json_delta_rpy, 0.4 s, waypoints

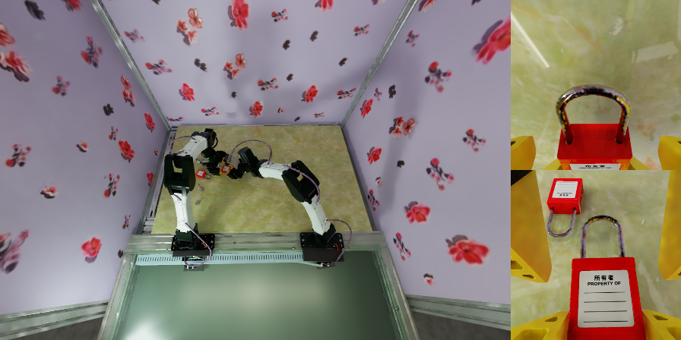R 367 147 62, 23 77 -60, 96 -29 -1, 38. L 380 185 68, -11 -35 -93, 96 -29 0, 71. Camera -153 10 973, 49 0 -87, -2 -100 0

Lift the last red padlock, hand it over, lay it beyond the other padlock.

{"right": {"rotation": {"roll": 0.0, "pitch": 0.1, "yaw": -0.1}, "grip": 0.28}, "left": {"position": {"x": 0.3, "y": -0.3, "z": -1.7}, "rotation": {"roll": 0.0, "pitch": 0.2, "yaw": 0.2}, "grip": 0.72}}
